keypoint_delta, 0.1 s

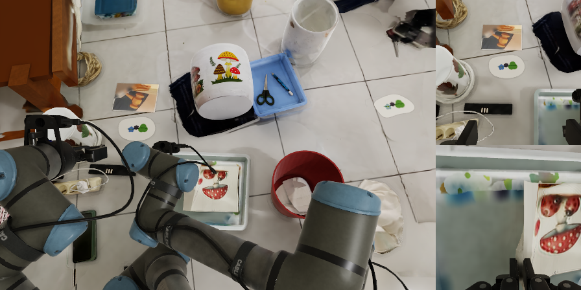R -160 984 205, 25 97 -1, 97 -25 -5, 9. L -360 686 234, 1 89 47, 100 0 -3, 88. Camera 1117, -3 94 33, 100 4 0

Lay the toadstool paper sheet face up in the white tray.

R485537501482500501466509501 L500500500505500500496500500
